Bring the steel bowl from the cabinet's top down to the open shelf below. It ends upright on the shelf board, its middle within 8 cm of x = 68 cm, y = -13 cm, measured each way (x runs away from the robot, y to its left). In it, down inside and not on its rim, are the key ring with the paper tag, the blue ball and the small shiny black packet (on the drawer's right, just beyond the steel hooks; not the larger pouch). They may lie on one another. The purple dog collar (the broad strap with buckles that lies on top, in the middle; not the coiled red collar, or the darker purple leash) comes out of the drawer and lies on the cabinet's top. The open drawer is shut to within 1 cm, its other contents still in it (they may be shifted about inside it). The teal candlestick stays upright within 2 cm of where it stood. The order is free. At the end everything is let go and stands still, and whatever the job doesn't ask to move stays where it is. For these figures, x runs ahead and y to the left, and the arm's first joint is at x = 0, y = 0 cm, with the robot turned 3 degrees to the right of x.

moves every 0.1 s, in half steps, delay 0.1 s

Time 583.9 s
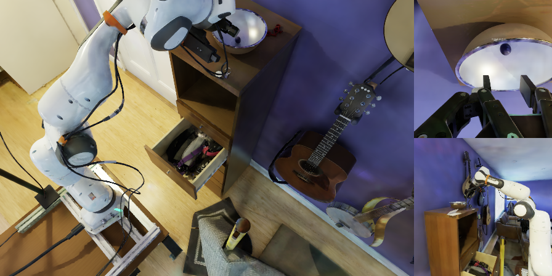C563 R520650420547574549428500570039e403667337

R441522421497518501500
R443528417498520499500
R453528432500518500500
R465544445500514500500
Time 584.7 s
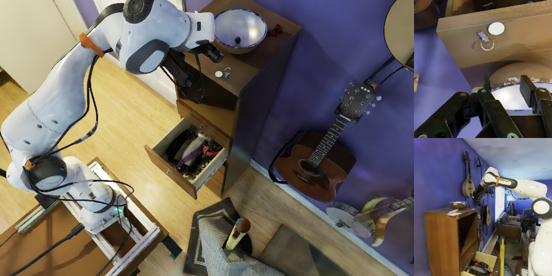C563 R510657401549576542437498577039e387664321

R506538489499506496500
R507534492499506496500
R511530493498506495500
R511526493498506493500
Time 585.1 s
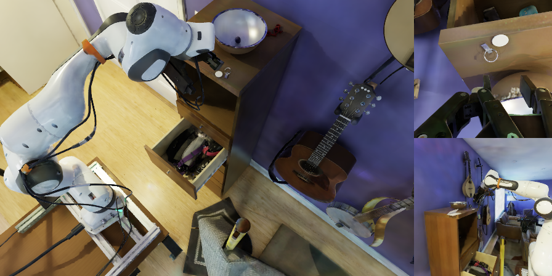C563 R510662400549577542437498578039e385664318

R511524493498506493500
R511524493498506493500
R509522493498506495500
R509516493498504495500
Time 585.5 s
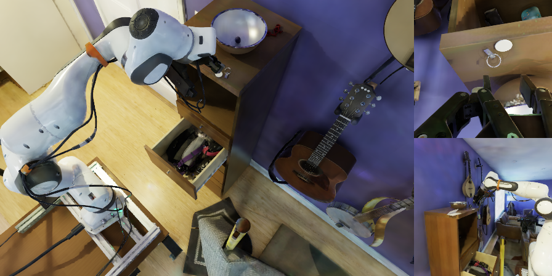C563 R511665400549577541438498578039e384664318

R506510494500504494500
R506506494500504494500
R506504496500504494500
R504504495498504495500
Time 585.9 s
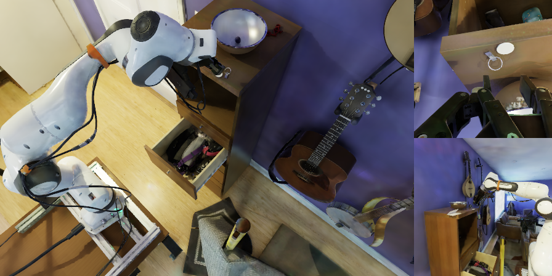C563 R512666400549576541438498578039e384664318

R506504496498504495500
R503504497499504496500
R502504501
hold
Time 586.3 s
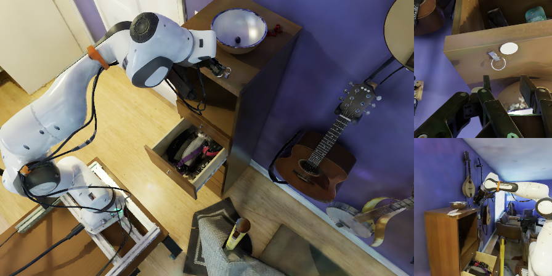C563 R513667399552576540439500579039e383664317

hold
hold
hold
hold
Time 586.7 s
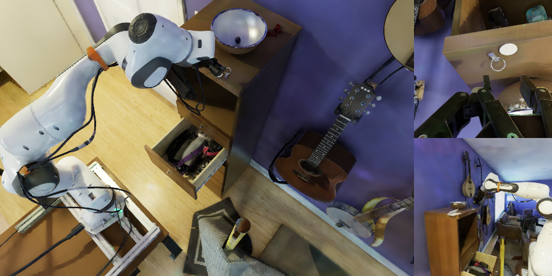C563 R512667399552575540439500580039e383664317

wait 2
R516518510497500501500
R529536521496500505500
R540550530494500504500
R547554534496500505500
R546548532496500505500
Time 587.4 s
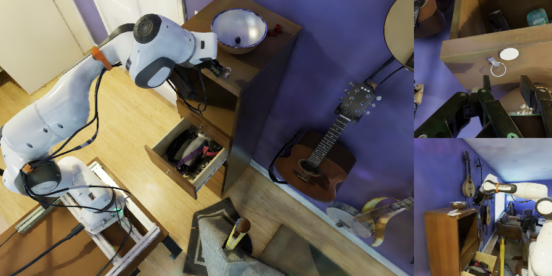C563 R514671401551577539439500580039e384664318

R542538526
R533528521
R527518518
R522512516
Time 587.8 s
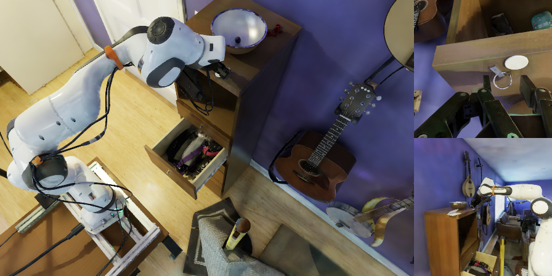C563 R519679404550578536440501580039e388664322

R520510516
R520510516
R520512516
R520514516
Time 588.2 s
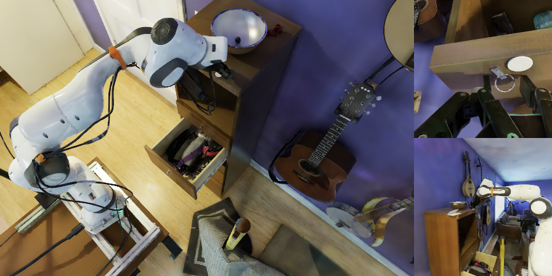C563 R521680405551578536440502580039e389664323

R516512514
R512508513
R509508512502498505500
R509508512502498505462
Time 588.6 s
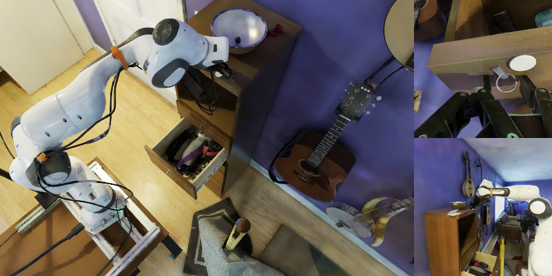C563 R522681406551578536440502580039e390664324

R509508512502498505462
R509508512502498505464
R510510508501498504474
R509510505499498504478
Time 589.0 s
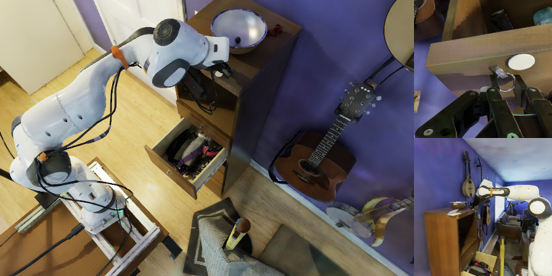C563 R522680406551578537440500580022e390664324

R506510506499496504478
R502510505499496504478
R501510503
R499510502
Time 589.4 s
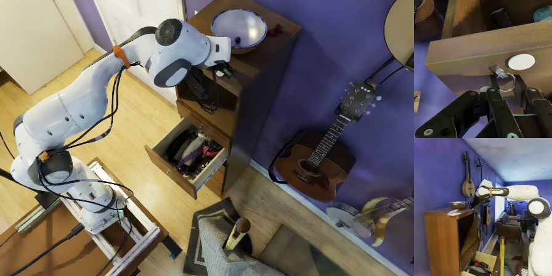C563 R523680407550578538441500581022e391664325

R499510502
R499510502
R499510502
R499510502
R499510502
R499510502
R499510502
R499510502
R499510502
R499510502
R500482500
R503454497
R506410494
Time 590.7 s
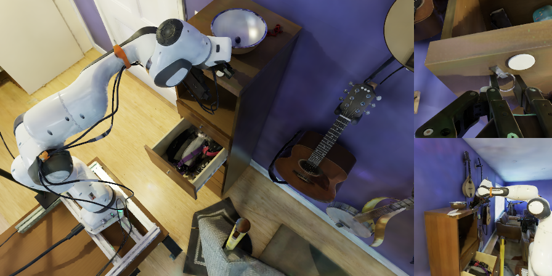C563 R523680407550578537441499581022e391664325

R510368491
R511356506499492497490
R513358524499490496490
R514394556500484494490
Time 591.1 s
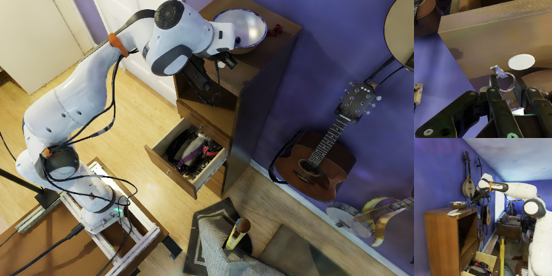C563 R523665405549578538440498580022e396664329

R517424581500480494490
R519452582500482494490
R520472586501480492490
R517482589501480492490
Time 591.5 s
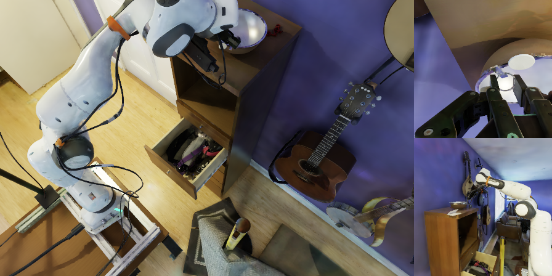C563 R525655417547577544433498574022e404667338

R511486593501478492490
R505484568501482492490
R506498564500486494490
R510512561499486496490
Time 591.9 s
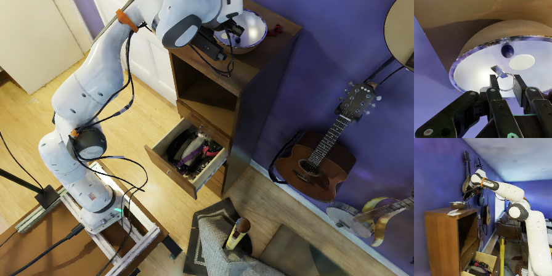C563 R526657428545576548427499569022e410670344

R510516559499488497490
R517530557497490497490
R520536550496492499490
R518536543496494499490
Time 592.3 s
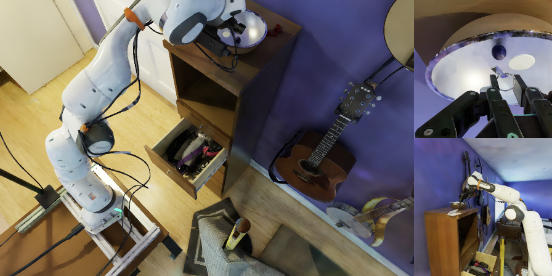C563 R528663437542577549424499566022e413673349

R516524533
R512514526
R508506520501496498490
R505502517
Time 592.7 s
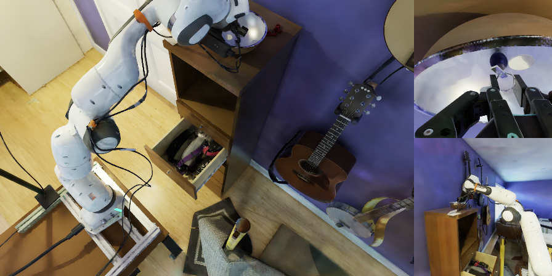C563 R530671442540579547424500565022e416675352

R503500514
R503498514501498498490
R503496514
R502498513
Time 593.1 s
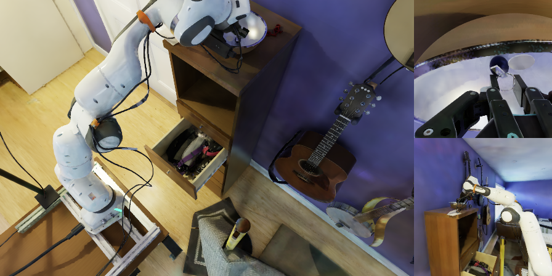C563 R531673443540579547424500565022e417676353

R502504513
R502504513
R502504513
R500504511
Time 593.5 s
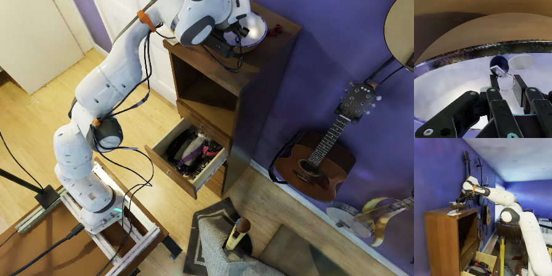C563 R532673444540579547424500565022e417676353

R500504511
R498504510
R498504510
R499504508
R500504506
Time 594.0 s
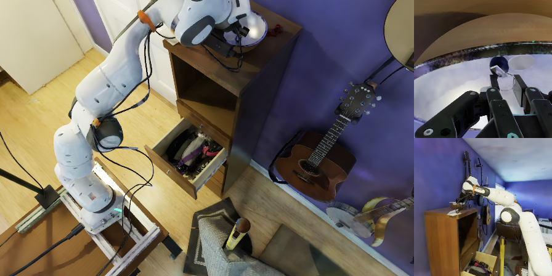C563 R532673444540579547424500565022e417677353

R498504506
R498504506
R498504506498498499516
R499504504497498501516
R499504502497498501516
